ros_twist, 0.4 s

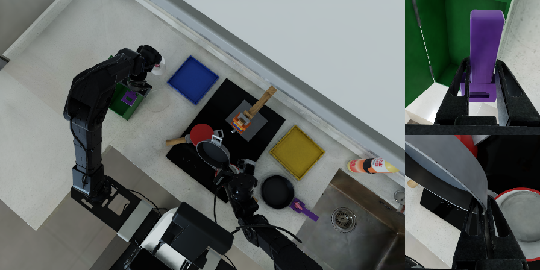R 295 -9 123, 44 53 -73, 28 -85 -45, 4. L 346 434 99, -11 32 -94, 10 -94 -33, 22. Camera 235 47 900, 14 9 -99, 56 -83 0

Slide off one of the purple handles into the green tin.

right_twist: {linear: {x: 0.037, y: 0.000, z: 0.005}, angular: {x: 0.12, y: -0.29, z: -0.19}}
right_gripper: {position: 0.000}
left_twist: {linear: {x: -0.007, y: 0.102, z: -0.040}, angular: {x: 0.08, y: 0.19, z: -0.08}}
left_gripper: {position: 0.000}
